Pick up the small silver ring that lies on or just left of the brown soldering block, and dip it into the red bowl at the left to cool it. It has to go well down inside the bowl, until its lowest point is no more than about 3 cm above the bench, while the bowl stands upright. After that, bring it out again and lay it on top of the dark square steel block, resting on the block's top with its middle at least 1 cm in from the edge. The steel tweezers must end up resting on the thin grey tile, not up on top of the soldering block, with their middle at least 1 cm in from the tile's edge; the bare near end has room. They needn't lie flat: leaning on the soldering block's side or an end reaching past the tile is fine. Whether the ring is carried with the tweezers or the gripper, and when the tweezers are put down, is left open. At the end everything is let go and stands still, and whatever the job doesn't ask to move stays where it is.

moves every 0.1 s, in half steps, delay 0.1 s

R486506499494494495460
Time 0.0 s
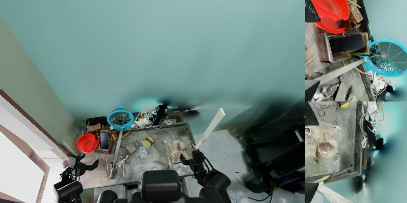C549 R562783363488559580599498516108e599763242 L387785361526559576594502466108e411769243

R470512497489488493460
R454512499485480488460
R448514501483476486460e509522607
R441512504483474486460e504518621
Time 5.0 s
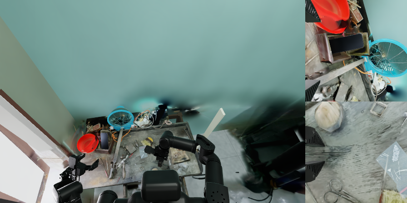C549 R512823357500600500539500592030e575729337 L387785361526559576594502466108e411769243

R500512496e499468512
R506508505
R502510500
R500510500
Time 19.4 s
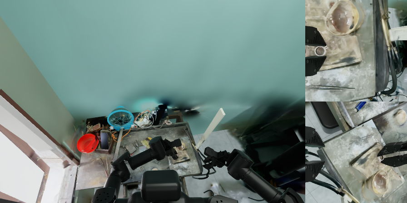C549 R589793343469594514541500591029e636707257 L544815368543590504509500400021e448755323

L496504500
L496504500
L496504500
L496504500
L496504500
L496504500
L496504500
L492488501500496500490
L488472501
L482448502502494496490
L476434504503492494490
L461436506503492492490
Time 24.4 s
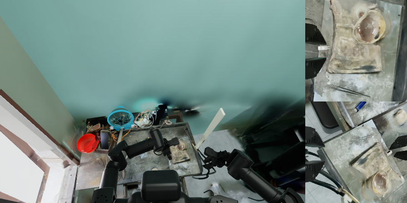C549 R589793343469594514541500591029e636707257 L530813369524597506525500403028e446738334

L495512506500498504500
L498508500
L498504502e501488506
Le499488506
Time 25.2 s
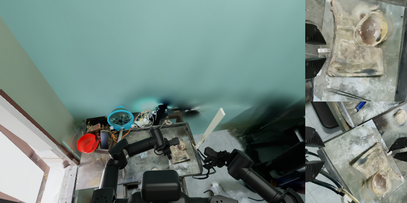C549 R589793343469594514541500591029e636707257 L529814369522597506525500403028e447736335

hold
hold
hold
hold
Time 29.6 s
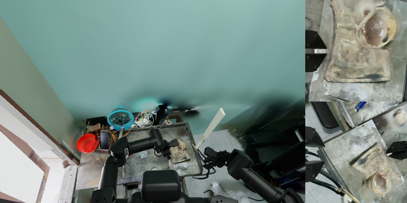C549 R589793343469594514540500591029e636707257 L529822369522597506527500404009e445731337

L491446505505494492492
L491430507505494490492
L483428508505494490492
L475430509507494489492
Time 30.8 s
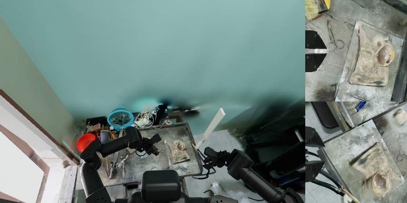C549 R589793343469594514540500591029e636707257 L502799371537591517542501409009e407726328

L435488509507492491492
L435488509507494491492
L435490507507494491492
L435490507507492491492
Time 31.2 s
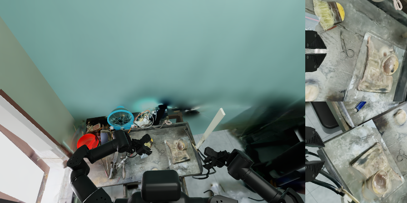C549 R589793343469594514540500591029e636707257 L488798372542588523546501411009e393725317

L435492505505492490492
L433490507505494492492
L433490507505492492492
L433490507507492491492e458494435
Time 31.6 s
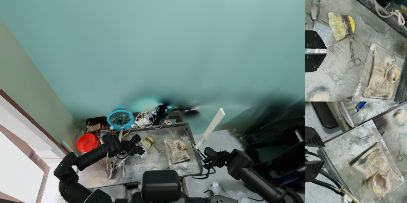C549 R589793343469594514540500591029e636707257 L476797373545585526550500414009e384722307

L433492507507492491492e462494436
L433492507505492490492
L433490509504492498492
L429492511503488506492
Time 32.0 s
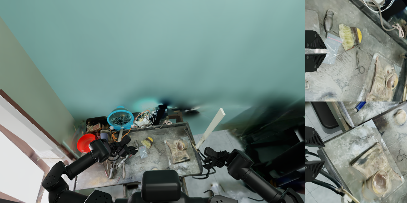C549 R589793343469594514540500591029e636707257 L460796374548582532556499417009e376720294

L433490511501488506492
L430486513501488506492
L428486515503486506492
L428486515503486508492
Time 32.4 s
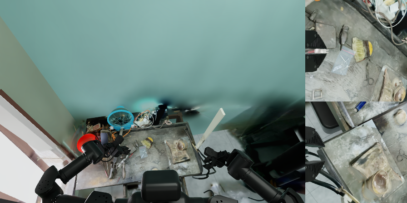C549 R589793343469594514540500591029e636707257 L446795374541584535563502422009e373716288

L430486513503488508492
L430484513503488506492
L428486515503486506492
L428486515503486508492
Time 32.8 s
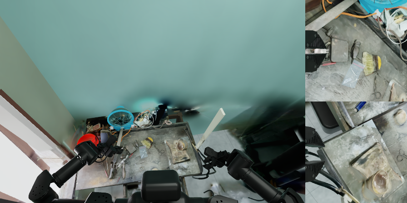C549 R589793343469594514540500591029e636707257 L432794375534586538569505428009e371713282

L428486515503488508492
L428486517503488506492
L428488519503486506492
L428488519503486508492
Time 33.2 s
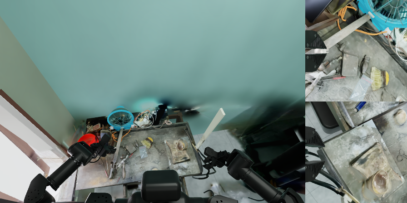C549 R589793343469594514540500591029e636707257 L418794376526588541575508434009e370710278

L426490518503488508492
L426490518503488508492
L427490521503486508492
L429490521503488508492
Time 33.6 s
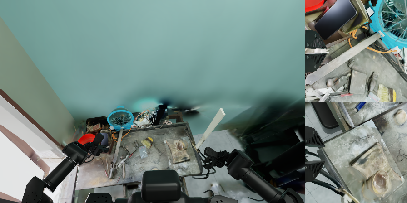C549 R589793343469594514540500591029e636707257 L404794378518589542580512441009e370709276

L427490523503488508492
L425492522503486506492
L427492523503486506492
L427492523503488508492
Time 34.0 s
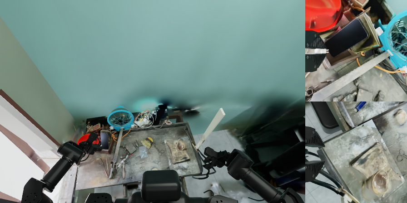C549 R589793343469594514540500591029e636707257 L389794381510589544584516448009e370709276

L429494525501488508492
L431494527501488508492
L431494527503486508492
L435494525503488506492
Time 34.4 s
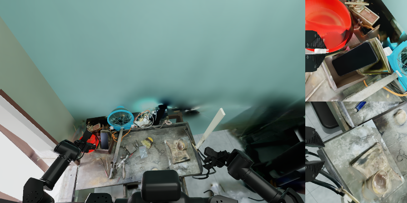C549 R589793343469594514540500591029e636707257 L376795385501590544587521456009e370710278

L458494520504492504492
L466494519504494504492
L468494521504494504492
L466492521502494504492
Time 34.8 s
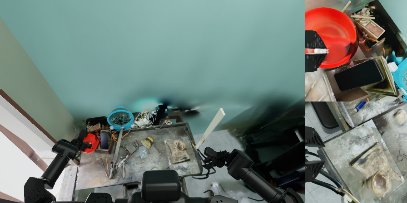C549 R589793343469594514540500591029e636707257 L367795387496590544589523461009e371711280

L472492517
L480490514504496502492
L485492512
L487492511e502512502
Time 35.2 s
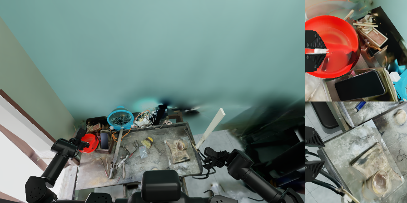C549 R589793343469594514540500591029e636707257 L363795389494590544590524463009e371712282

L487494511502498502492e502512504
L487498509
L489496509
L487494509502498502492
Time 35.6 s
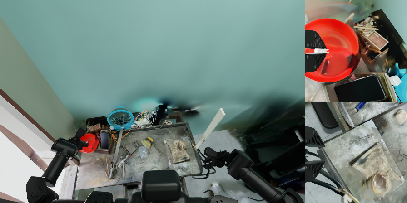C549 R589793343469594514540500591029e636707257 L361795389493590543590525464009e371714283

L489494511
L493494509
L497490508
L499490508
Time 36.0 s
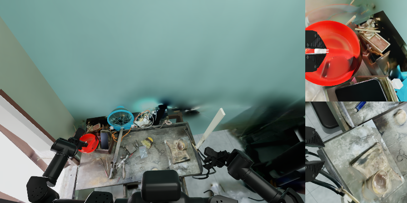C549 R589793343469594514540500591029e636707257 L360796390492590543590525464009e372714283

L499490508
L499490508
L499492506
L500496504
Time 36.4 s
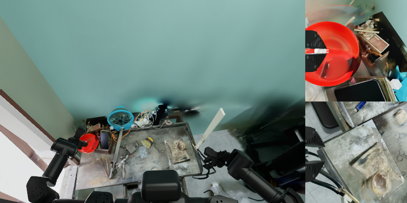C549 R589793343469594514540500591029e636707257 L360795390492590544590526465009e372714283

L500498502
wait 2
L499512506
L499526512
L498548518500498500492
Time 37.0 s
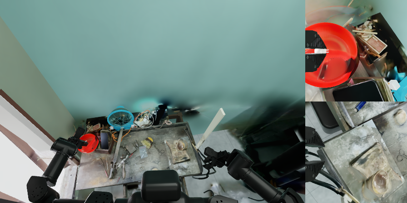C549 R589793343469594514540500591029e636707257 L360796392492589545590526465009e372715285

L496562518
L496566518
L494562516
L497544508
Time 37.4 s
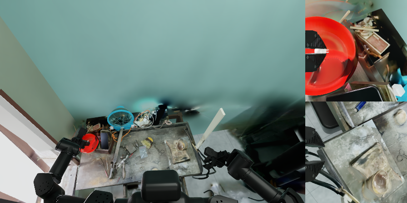C549 R589793343469594514540500591029e636707257 L359807397491589546590527465009e375720290

L498538504
L497534508
L499536506
L498530504
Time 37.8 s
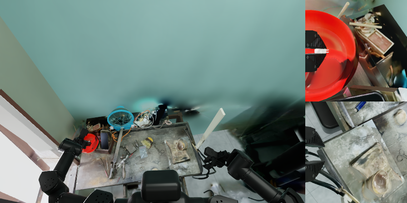C549 R589793343469594514540500591029e636707257 L359813400491589545590527465009e377724293

L498522500
L500520498
L500518500
L500520500
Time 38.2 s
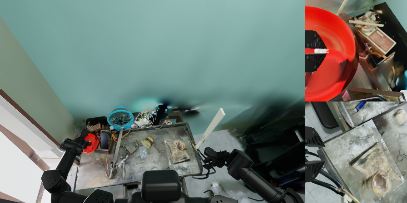C549 R589793343469594514540500591029e636707257 L359815401491589545590527466009e378725295

L500518500
L500518498
L500516498
L500514498
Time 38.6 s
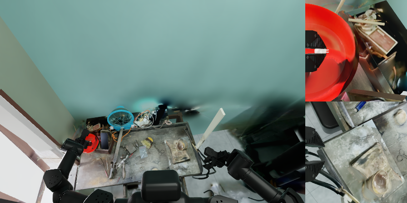C549 R589793343469594514540500591029e636707257 L359817402491589545590527466009e379727297

L500510496
L500508496
L500506496
L501506494
L501506494
L500506496
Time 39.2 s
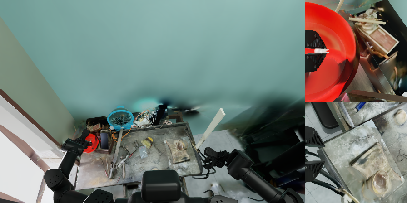C549 R589793343469594514540500591029e636707257 L359818401491589545590527465009e379727297

hold
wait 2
L503486492
L504472484
L504452478
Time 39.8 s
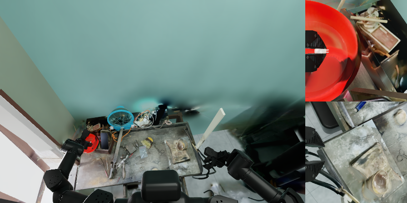C549 R589793343469594514540500591029e636707257 L359817400491589544590526465009e378726295

L507442473
L509434473
L509432473
L513432475
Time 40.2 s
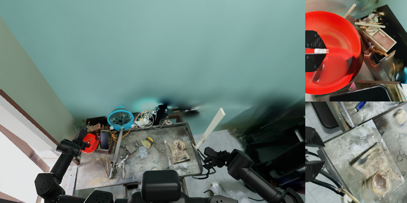C549 R589793343469594514540500591029e636707257 L360805393491589544590526465009e373718287

L515434473
L531442477502502498492
L544450480502504496492
L560468486501508492492
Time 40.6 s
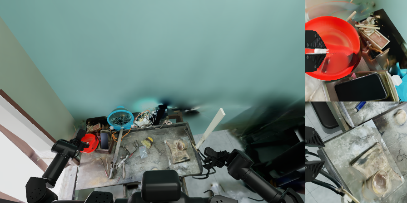C549 R589793343469594514540500591029e636707257 L366795387493589544590524465009e371712281

L565482493501512490492
L571494495499514488492
L571500497499512488492
L571504497497512486492
